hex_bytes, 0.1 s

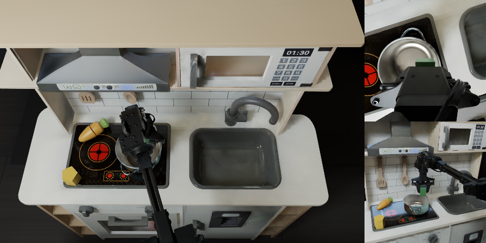R -95 735 363, 8 98 15, 95 -3 -30, 26. Camera 842, -1 87 49, 100 1 0

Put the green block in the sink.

8168C68067FA7FF7C6B66
